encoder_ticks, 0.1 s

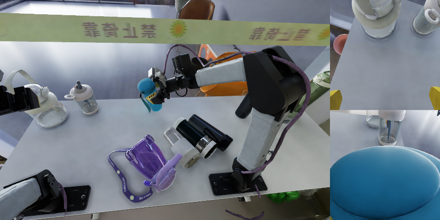R joints 25 108 67 0 -52 -44, 359 2 135, 8 91 -40, 99 -2 15, 65. L joints 20 52 68 -76 0 0, 185 378 236, 46 17 -87, 35 -94 0, 93. Camera -95 -5 542, 64 -10 -76, -10 -99 5
2334,3273,2810,2044,1451,1546,65,2278,2645,2820,1182,2048,2047,93

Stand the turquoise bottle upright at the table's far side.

2315,3311,2790,2280,1325,1747,24,2278,2645,2820,1182,2048,2047,94
